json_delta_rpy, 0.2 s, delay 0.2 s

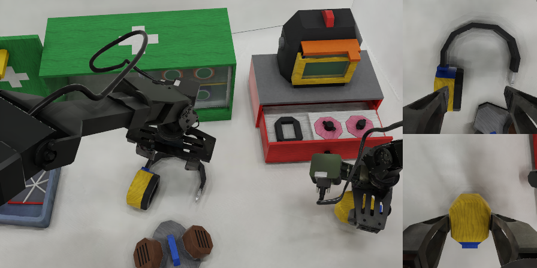R 218 -259 54, 5 0 -100, 94 -34 4, 56. L 315 88 106, 12 7 -99, -34 -94 -11, 61. Camera -104 59 826, 55 -4 -83, -7 -100 0

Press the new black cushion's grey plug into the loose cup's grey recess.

{"right": {"position": {"x": -6.1, "y": -7.0, "z": 8.0}, "rotation": {"roll": 0.3, "pitch": -1.9, "yaw": -2.0}, "grip": 0.21}, "left": {"position": {"x": 7.6, "y": -28.4, "z": 4.1}, "rotation": {"roll": -2.8, "pitch": -3.5, "yaw": 1.9}, "grip": 0.89}}
